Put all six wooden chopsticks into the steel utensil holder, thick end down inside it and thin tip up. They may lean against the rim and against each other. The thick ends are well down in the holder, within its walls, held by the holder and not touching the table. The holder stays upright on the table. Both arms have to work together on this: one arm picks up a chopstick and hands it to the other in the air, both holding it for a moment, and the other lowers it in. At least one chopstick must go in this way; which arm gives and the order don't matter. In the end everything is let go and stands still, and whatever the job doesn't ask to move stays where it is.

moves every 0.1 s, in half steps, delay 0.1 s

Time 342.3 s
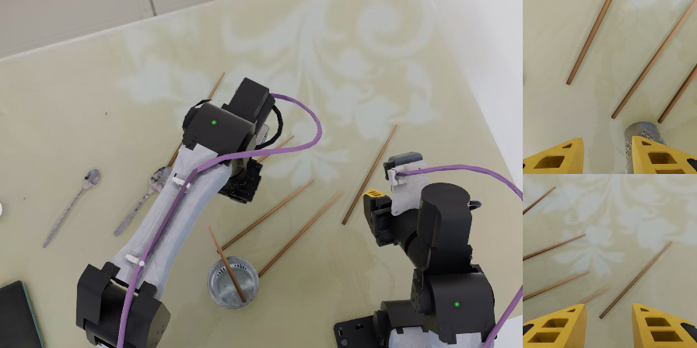C574 R547716304479569570597504525027 L487730309497600499592502461027

R556480522499512498500 L580552495491520502500
R556476524501512498500 L578550495492520500500
R555472526505512497500 L578550495494520500500
R558468531507514498500 L577552492494522500500
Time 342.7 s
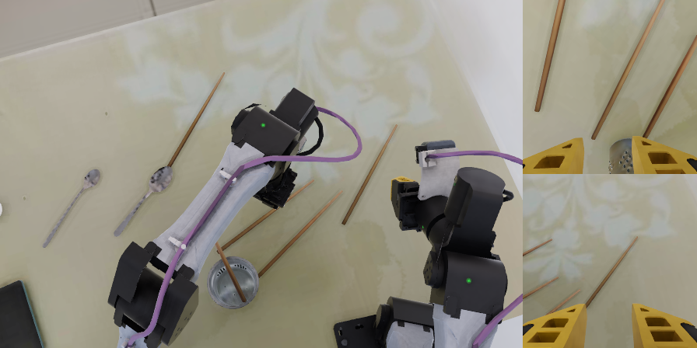C574 R559716308490572569599502512027 L500739309495600496587502451027

R560466531509516496500 L576556488494522500500
R560464531511516497500 L574556487496524501500
R557462528511514497500 L568554486496522501500
R550464522511512497500 L560546487498520501500
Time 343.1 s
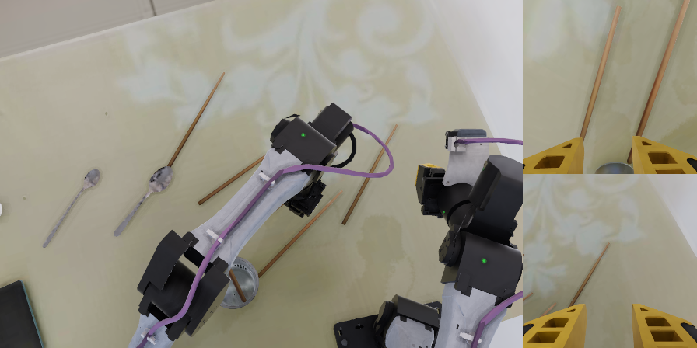C574 R571715313502571570600500498027 L513749308494600496580502440027

R540464519511510497500 L549540489498518501500
R527470514509506498500 L531528492498514501500
R522468510509504498500 L524524494498512501500
R522468510509504498500 L521522493498510501500
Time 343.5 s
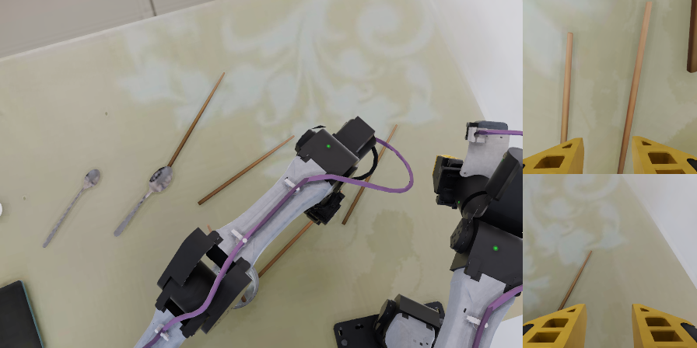C574 R576714316506571571600499492027 L520753306494600496576502435027

R521472508507504498500 L521524491497510503500
R517474507506504500500 L520524489497510503500
R517474507506502500500 L517522490497510503500
R517472505506504500500 L515520492497508503500
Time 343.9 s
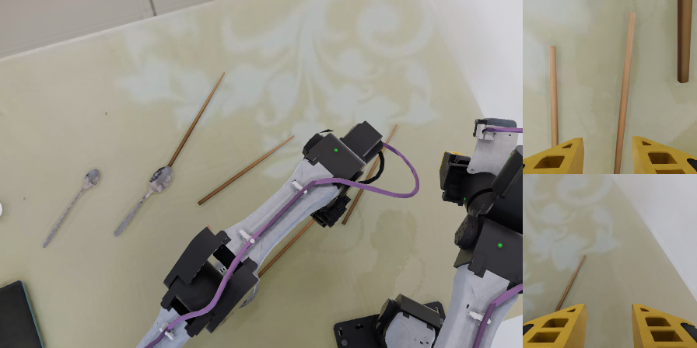C574 R579714316508570571599499489027 L522755306495600497575502434027

R517472507507504498500 L514520494497508503500
R513474506507502498500 L514520494497508503500
R511476505506502500500 L510518492496508505500
R510478503 L504514493496506505500
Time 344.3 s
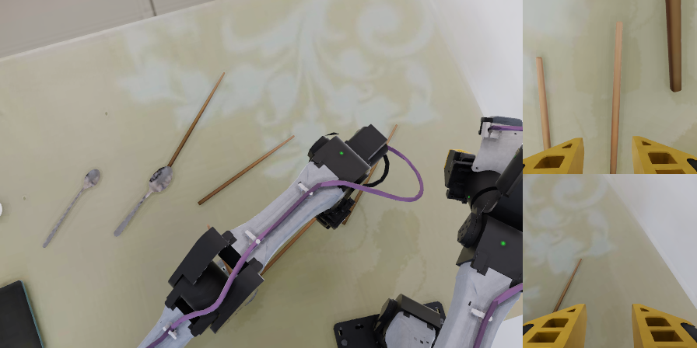C574 R581713317510569572599499487027 L525757306495600497573502432027

R508478502 L502510494496506505500
R506478502 L500510494496504505500
R504478501 L500508494496504505500
R504478501 L498510491495504505500
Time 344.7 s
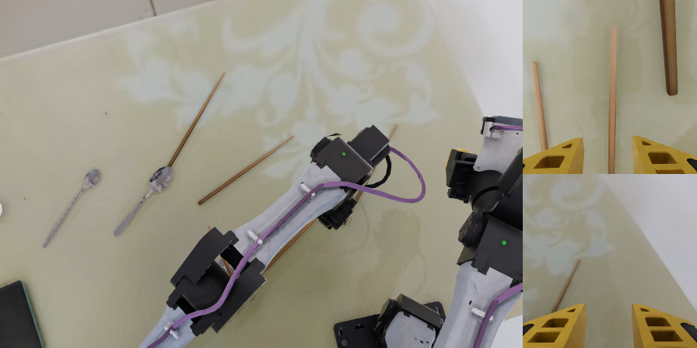C574 R581713317511569572599499487027 L525757306495600497573502432027

R502482501 L496508491495504505500
R498492499 L494506490495504505500
R494500498 L494500492
R494502498 L494498492
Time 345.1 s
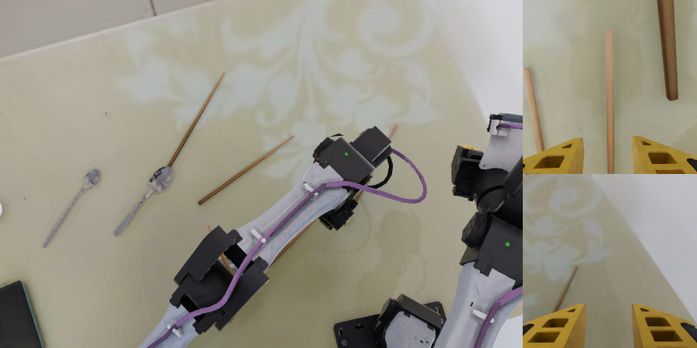C574 R582710318512567573599498486027 L526759306494600496572502431027

R495502496 L495498495
R497502497 L497500497
R497504495
R499504496
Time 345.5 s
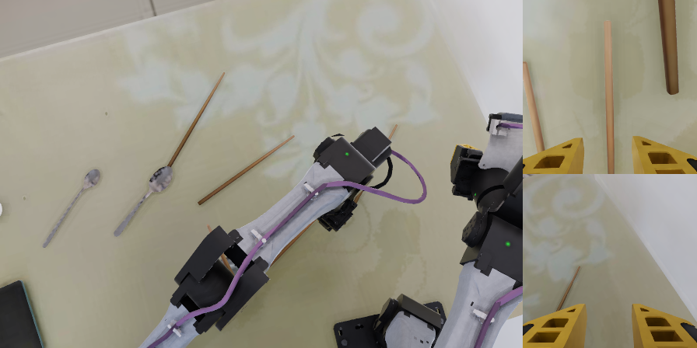C574 R582710318511567574599499487027 L525759305493600495571502430027

R499504496
hold
hold
hold
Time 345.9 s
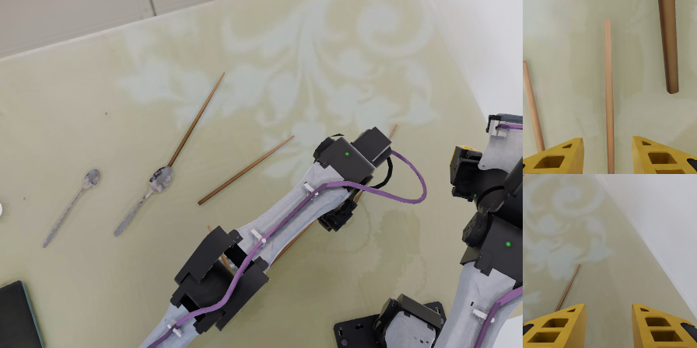C574 R582710317510568573599499487027 L525758305493600495571502430027

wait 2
L500506500
L502510499502500499500
L502516499
L502522499
L501522498
L502522501
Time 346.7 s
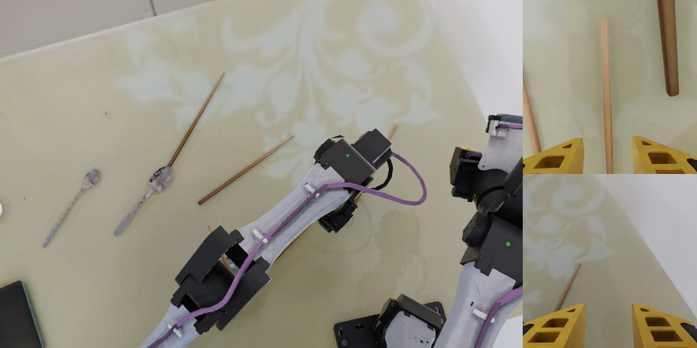C574 R582710317510568573599499487027 L525760304493600495571502430027

L501524502
L501522502
L500524500
L500526500
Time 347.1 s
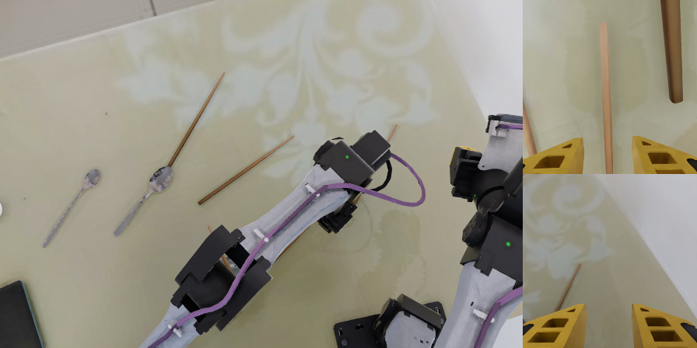C574 R582710317510568573599499487027 L525761304493600495571502430027

L500528500
L500528500
L500528500
L500530500
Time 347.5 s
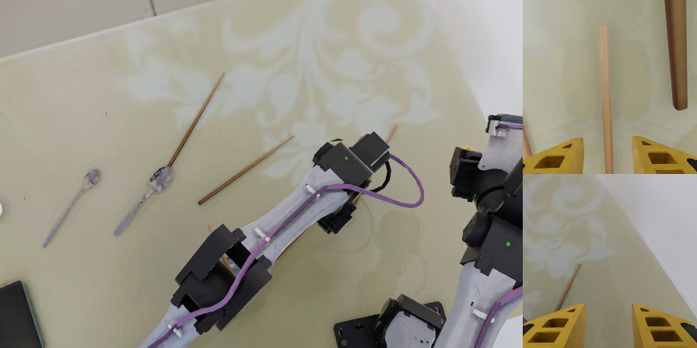C574 R582710317510568573599499487027 L526763305493600496571502430027

L500532500
L500532500
L498530499
L498530499
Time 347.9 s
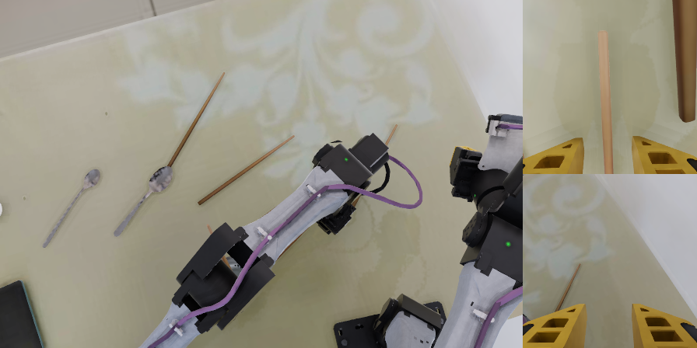C574 R582710317510568573599499487027 L526765305493600496571502430027

L500500500
hold
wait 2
L500500500500500500474
L500500500500500500474
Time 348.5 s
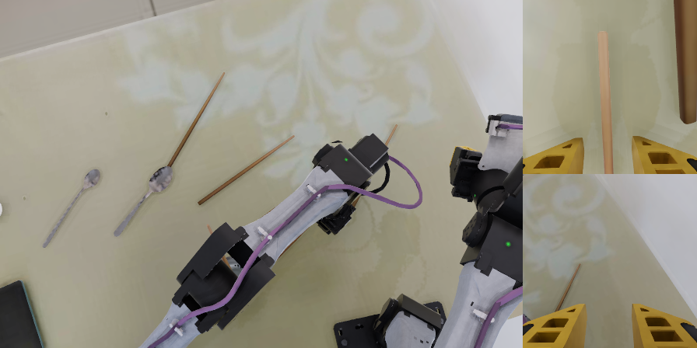C574 R582710317510568573599499487027 L526765305493600496571502430018

L500500500500500500492
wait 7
L500488500
L500472500
R489510503492504506509 L504450499506494493498
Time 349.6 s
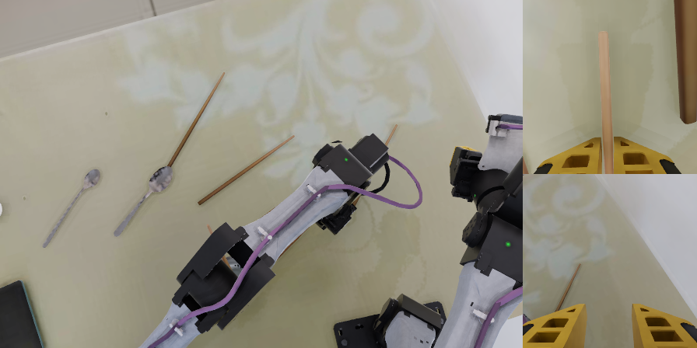C574 R582710317510568573599499487027 L526765305493600496571502430004

R479518507484508512509 L506432500512490487498
R466528509474512518505 L505410495520484479498
R459536512467518522500 L508382494528478473498
R469534506469518521500 L514388502529480471498
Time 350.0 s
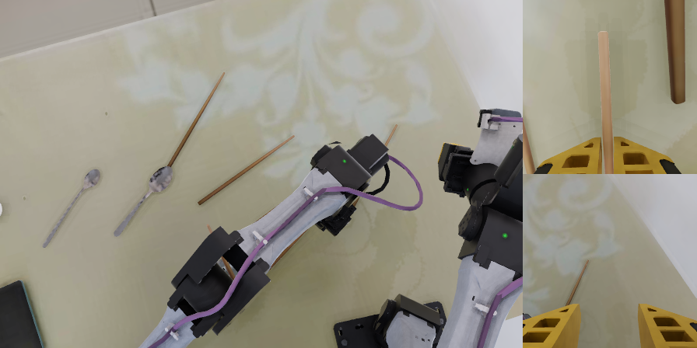C574 R577712319507572569599503487036 L525760303495600498573502432004

R468538502469522521500 L517388507532478467498
R465538501467526520500 L509398505531478469498
R465534501470522517500 L503416503526478474498
R460536501470524519500 L503404503531478471498
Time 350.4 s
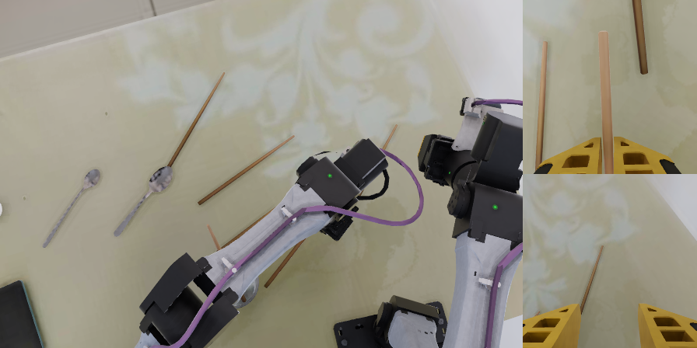C574 R570716321502581559598511481036 L525746301506599508579500438004

R456538500468526518500 L503394503534478468498
R458534501470524517500 L498402501533480472498
R452538501469524516500 L498394501535480470498
R449540498467526514500 L494394500536478468498
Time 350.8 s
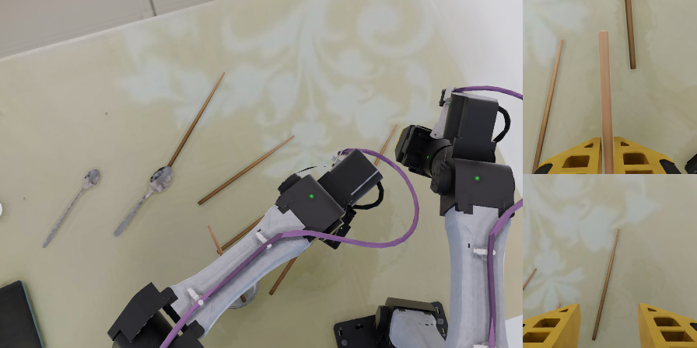C574 R561721323498588547594518472036 L524733299516596521583498444004

R451536499470524512500 L490406499533480472498
R446540500468526512500 L486398498536480468498
R444540499466528511500 L482394499538480467498
R446538500468524510500 L482404499536482468498
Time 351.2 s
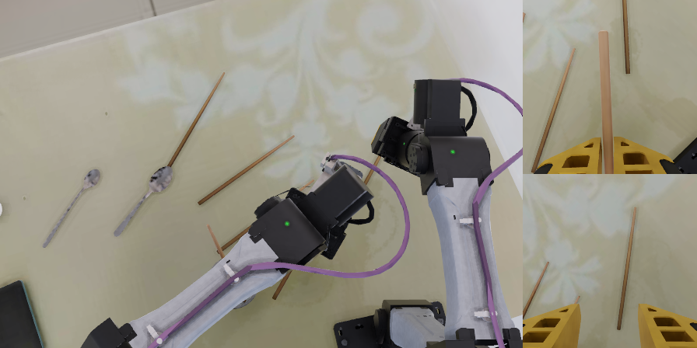C574 R552724324494593537591521464036 L522723296522592532586497449004

R443544497466524509500 L478398498538482467498
R437546495466526509500 L474398495538480467498
R439542496469524508500 L474408495536482468498
R433546494466524509500 L469406493538482467498
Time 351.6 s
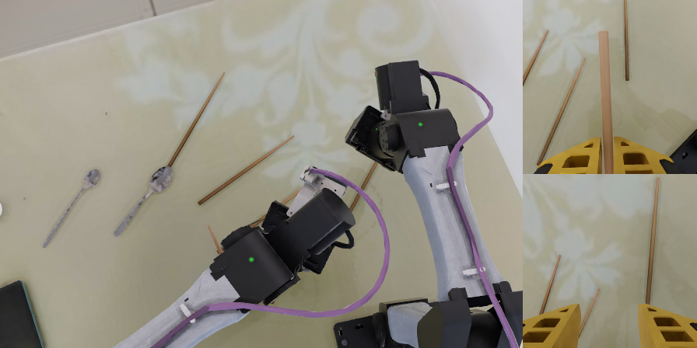C574 R542729327491596526586521454036 L517712292529585545588495453004

R431548495466526509500 L462408494540482468498
R431548493466524509500 L462412494538482469498
R428552490466522509500 L460410495540484468498
R428554490465524507500 L455414496541484466498
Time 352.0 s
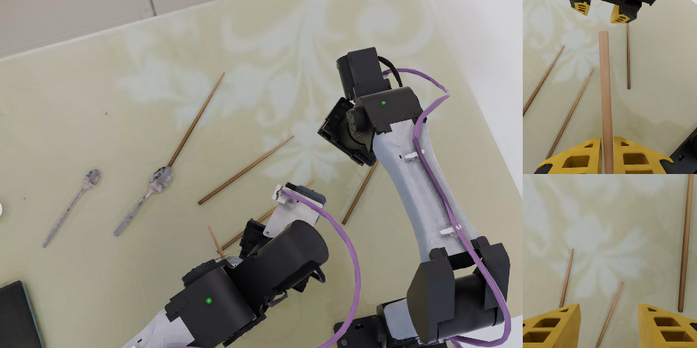C574 R530736330487598516580520444036 L510702288534574558590493456004

R428552490467522505500 L452422493540484468498
R426558490465522505500 L448422492541484466498
R427560486465524505500 L444424491543486466498
R430560489466524503500 L442430492543486466498
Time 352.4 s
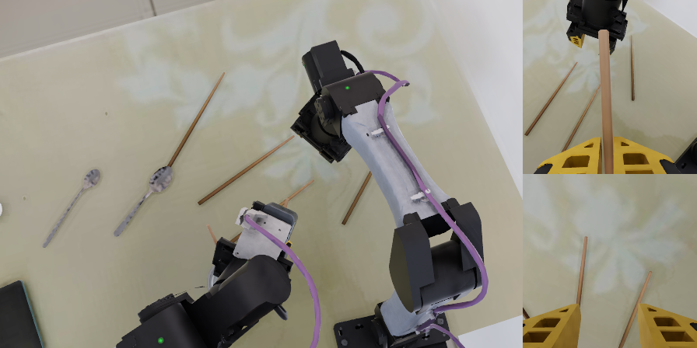C574 R520741331484598507575517436036 L503696284537563568590492458004

R430564489466524501500 L440436492542488468498
R437562489468522502500 L443442495542490470498
R445560487471520500500 L449448496539492473498
R456552486475516499500 L456450500536492477498
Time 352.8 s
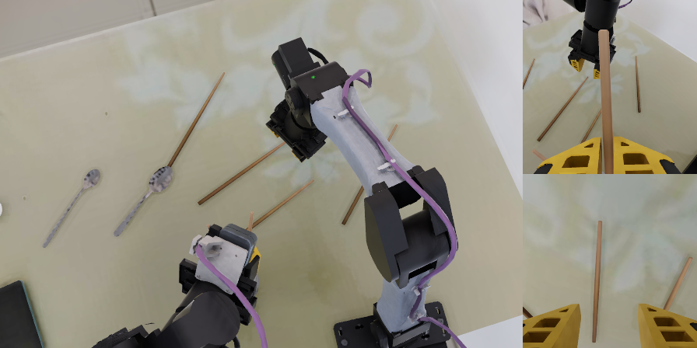C574 R509749333481598498569511428036 L493693280540549577591489460004

R466540487480512499500 L470452504531492479498
R473536486482510497500 L474458505526492480498
R475536485482510497500 L476462506524494482498
R477538485482508497500 L474464505524494482498
